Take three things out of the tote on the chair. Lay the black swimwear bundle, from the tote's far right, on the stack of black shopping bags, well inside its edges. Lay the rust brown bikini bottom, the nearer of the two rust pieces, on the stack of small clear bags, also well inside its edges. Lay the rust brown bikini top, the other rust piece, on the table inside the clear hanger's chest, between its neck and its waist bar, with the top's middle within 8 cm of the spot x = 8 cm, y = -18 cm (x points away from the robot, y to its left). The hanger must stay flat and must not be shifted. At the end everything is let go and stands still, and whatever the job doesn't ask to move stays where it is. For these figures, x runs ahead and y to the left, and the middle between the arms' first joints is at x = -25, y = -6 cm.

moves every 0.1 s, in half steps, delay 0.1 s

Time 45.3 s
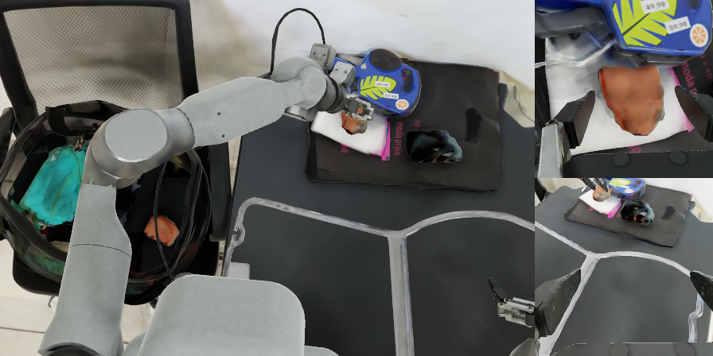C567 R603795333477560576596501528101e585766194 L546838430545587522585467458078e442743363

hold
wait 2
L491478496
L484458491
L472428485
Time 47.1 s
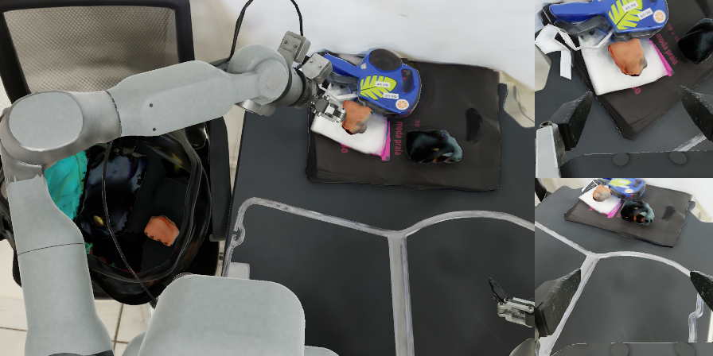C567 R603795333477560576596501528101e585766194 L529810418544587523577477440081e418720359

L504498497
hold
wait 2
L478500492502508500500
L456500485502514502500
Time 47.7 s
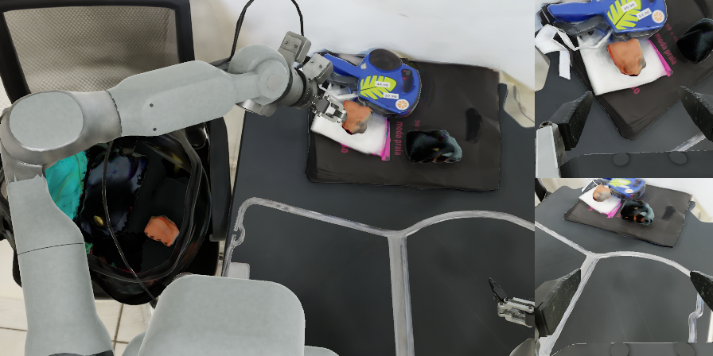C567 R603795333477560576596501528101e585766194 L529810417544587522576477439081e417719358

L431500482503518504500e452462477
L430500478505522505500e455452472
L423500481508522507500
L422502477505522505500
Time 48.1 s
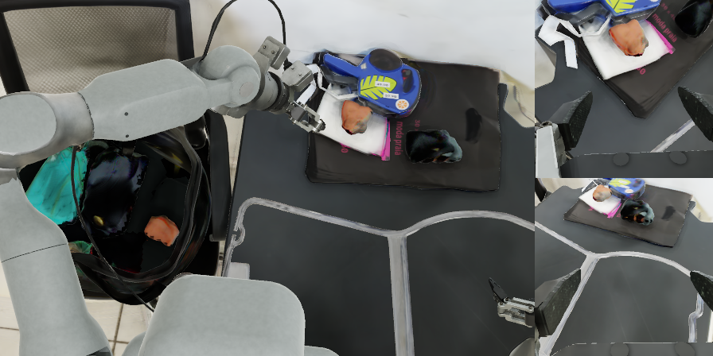C567 R603795333477560576596501528101e585766194 L518809413546587518567480428081e409713354

L423502475503522504500e457462468
L428500476503520504500e468452466
L423500481506520507500
L422502479505522505500
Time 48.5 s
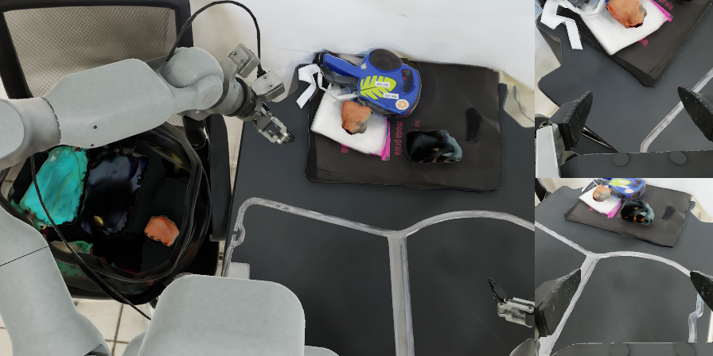C567 R603795333477560576596501528101e585766194 L504809408546588513554484417081e400707348

L426502477505522503500e470466465
L428500478505520503500e480456463
L422500479506520507500
L422500479503520505500
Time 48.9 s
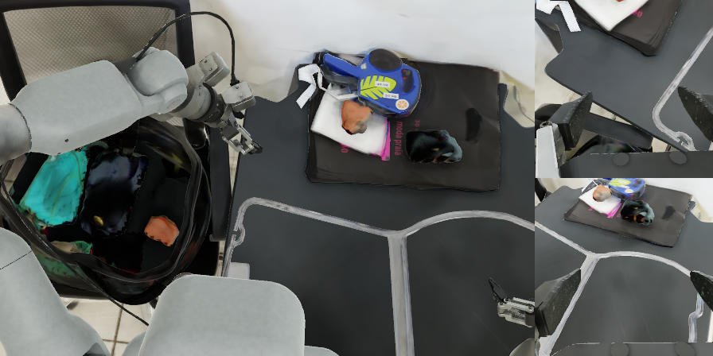C567 R603795333477560576596501528101e585766194 L490809403546588509540488409081e394701342

L426500479503522504500
L427500481505522503500e481472467
L428500480505520503500e485470466
L422502479506520507500
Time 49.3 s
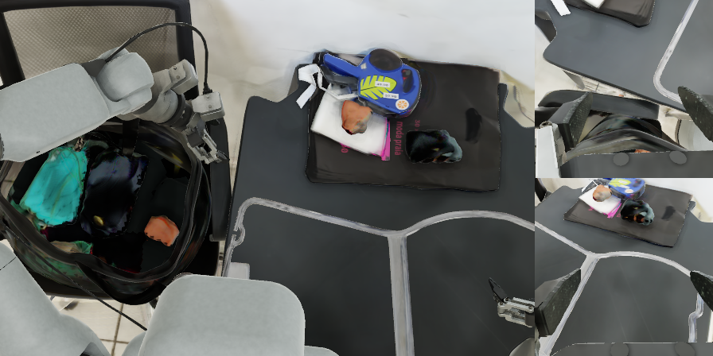C567 R603795333477560576596501528101e585766194 L476809398545589504524492403081e388698336

L424500479505520505500
L428500478505520503500
L428500478505522503500
L428500478505522503500
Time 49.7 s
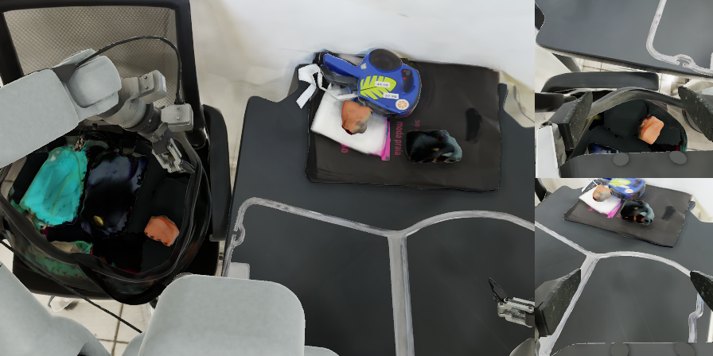C567 R603795333477560576596501528101e585766194 L462809393542591500509496400081e382696329

L430498480505520503500
L430502480505520503500
L430506478505522503500
L430514478505526505500
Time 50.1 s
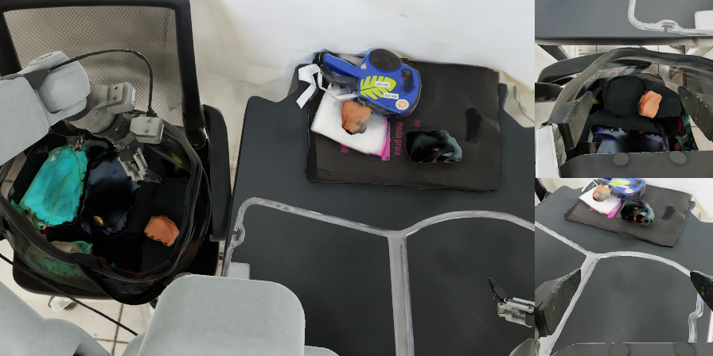C567 R603795333477560576596501528101e585766194 L446810387540592496489500401081e376697323

L432520479505528505500
L441536480505524505500e471528488
L449550480505520503500e472534494
L461554478502520502500
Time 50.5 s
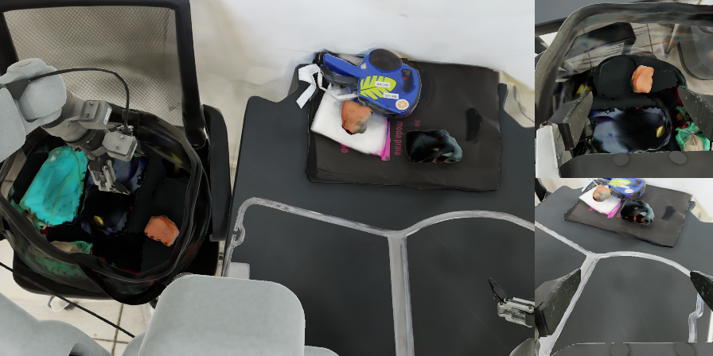C567 R603795333477560576596501528101e585766194 L436815384535593493473503404081e372699320

L476564483502514502500
L487572488500506502500
L490576484498504500500
L500576488500504502500
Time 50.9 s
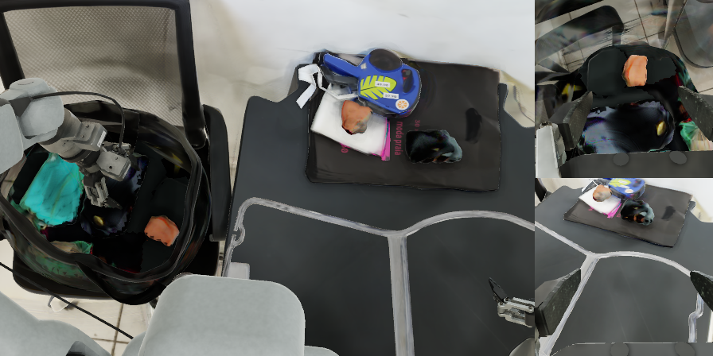C567 R603795333477560576596501528101e585766194 L432827380534594491464504407081e371704323

L507576492500504502500
L511574492500506502500e510538537
L511568494e509538533
L511558496500502500500
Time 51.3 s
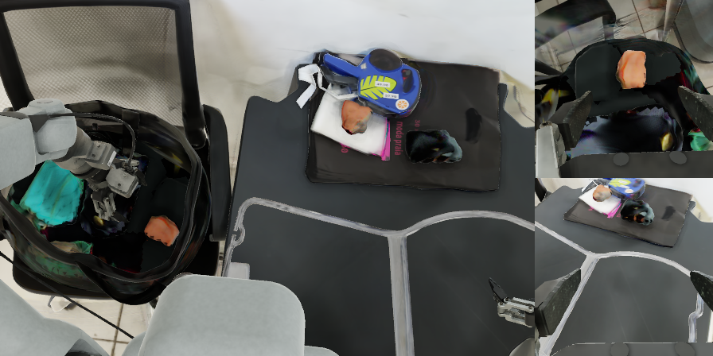C567 R603795333477560576596501528101e585766194 L433841379533594491461505408081e373710329

L508548498
L506538501
L504532501500502500500
L502524502
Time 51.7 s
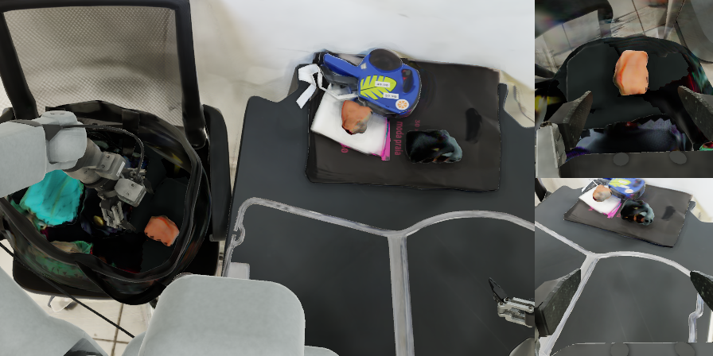C567 R603795333477560576596501528101e585766194 L435850378533594490460504409081e375714334

L502520502
L502518502502502502500
L502518502
L502516502
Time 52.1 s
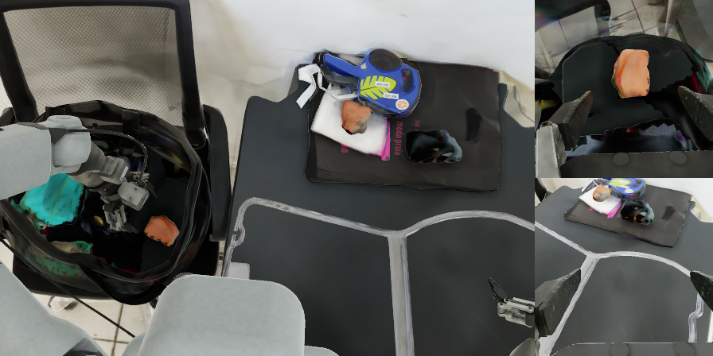C567 R603795333477560576596501528101e585766194 L436854378532594490458505409081e376716336

L502516502
L500512502
L498506502
L499502504
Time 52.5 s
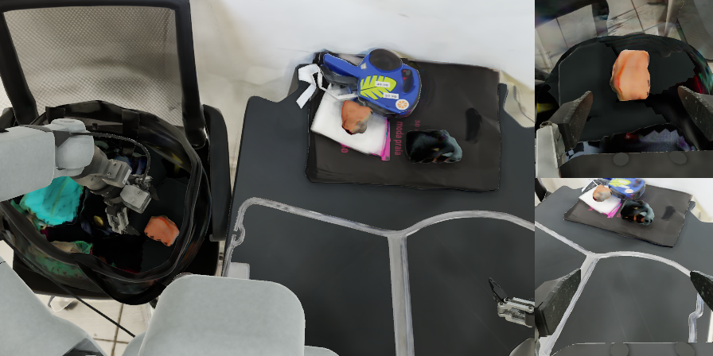C567 R603795333477560576596501528101e585766194 L436856377532594490458504409081e377717337

L499502504
L499502504
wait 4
L506520499500502498500
L514540497
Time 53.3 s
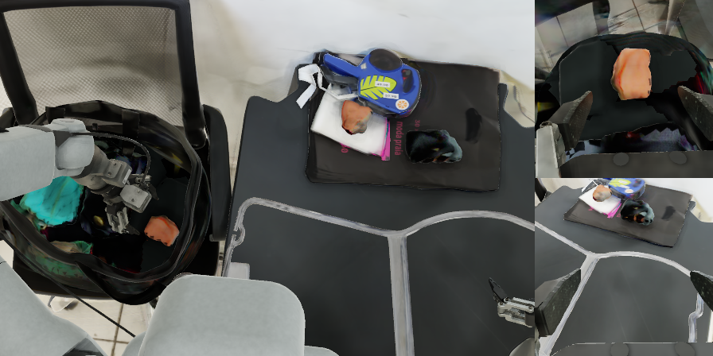C567 R603795333477560576596501528101e585766194 L436857378532594490458505409081e377718338

L517552492
L515548493500502500500
L511540494
L507522494
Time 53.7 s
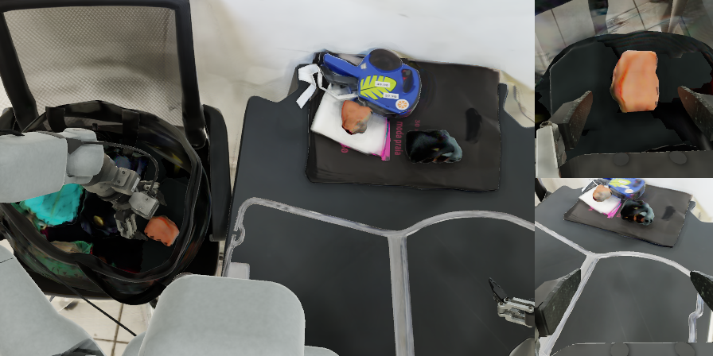C567 R603795333477560576596501528101e585766194 L439866377533594490457506410081e380723342

L507518496
L508518498
L505520497
L504518497
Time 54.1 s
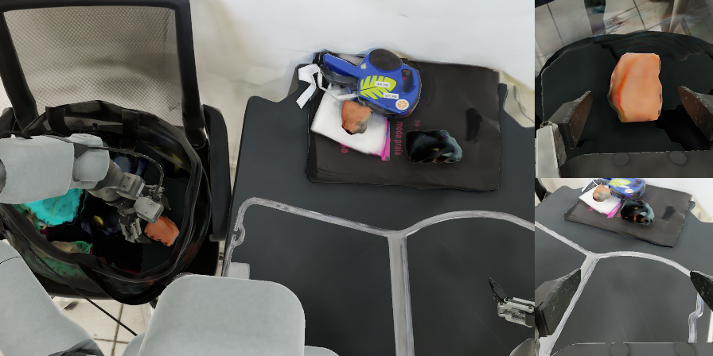C567 R603795333477560576596501528101e585766194 L441870377533594490457506410081e382726344

L504516499
L505514497
L505512497
L504512499
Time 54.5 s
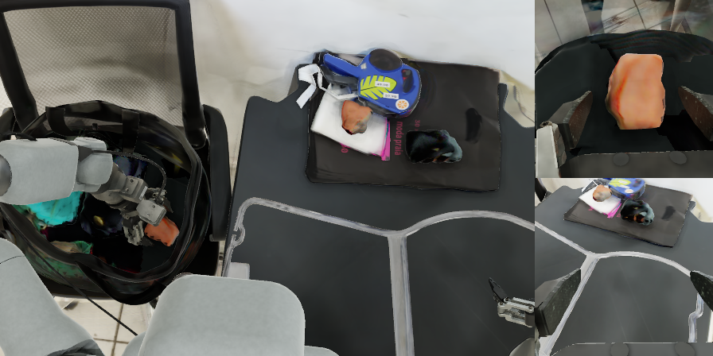C567 R603795333477560576596501528101e585766194 L442873376533594490457505410081e383728345

L502506500500502500460
L502502500500502500460
L502500500500500498460
L500500500500500498460
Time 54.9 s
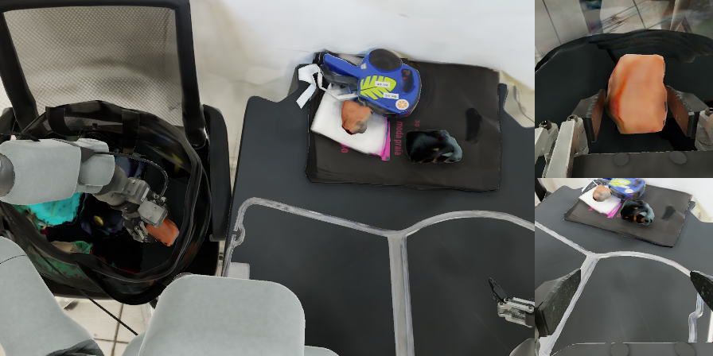C567 R603795333477560576596501528101e585766194 L442874376532594490456505410057e384728346

L500500500500500500460
L498500498500498500460
hold
hold
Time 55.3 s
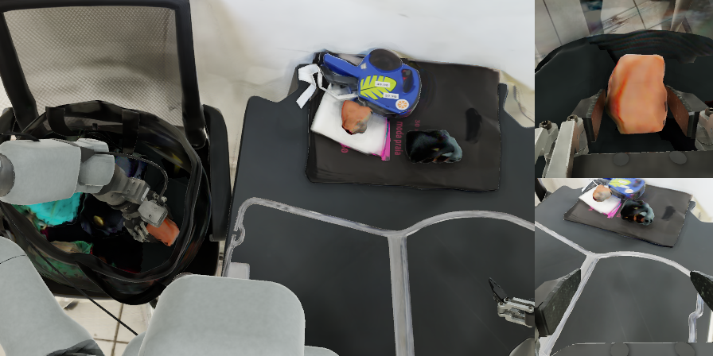C567 R603795333477560576596501528101e585766194 L442874376533594490456506410057e384728346

hold
hold
L494476501
L491454504
L488422511
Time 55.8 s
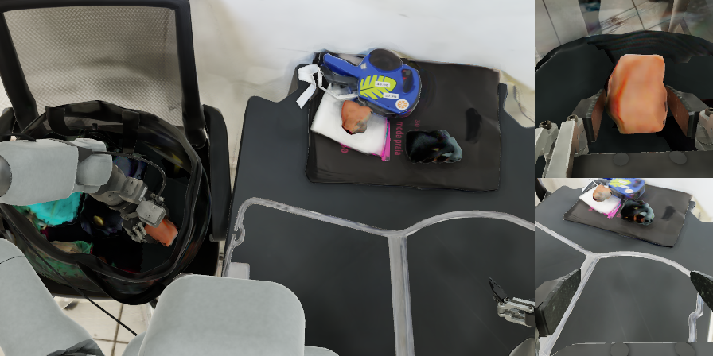C567 R603795333477560576596501528101e585766194 L441871376533594490457505410058e382726344

L488402509
L488386511
L490382510
L491378508
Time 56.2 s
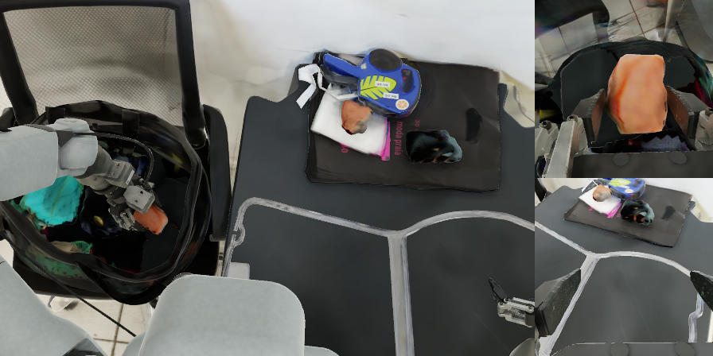C567 R603795333477560576596501528101e585766194 L438852377533594489457505410058e376716336

L493378506e462460436
L497378507e464468436
L502378508
L519390502
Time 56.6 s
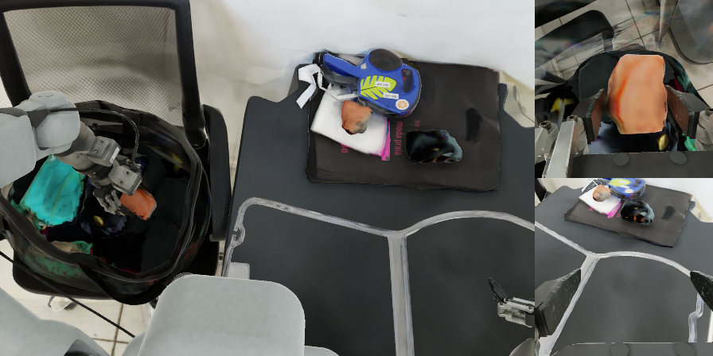C567 R603795333477560576596501528101e585766194 L436826377532594489457504410058e370707323

L532406497
L549434488502498500490
L558454484502494500490
L568478476500492500490
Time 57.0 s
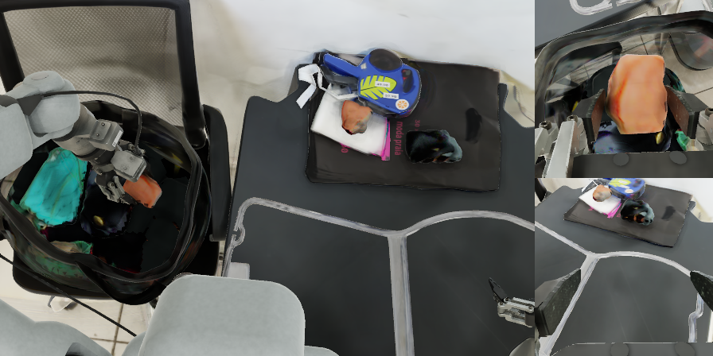C567 R603795333477560576596501528101e585766194 L442813375533594491460505409058e369702318

L572490475500494500490
L570496475500496500490e514496518
L570500475500494500490e515500521
L574504472500494500490
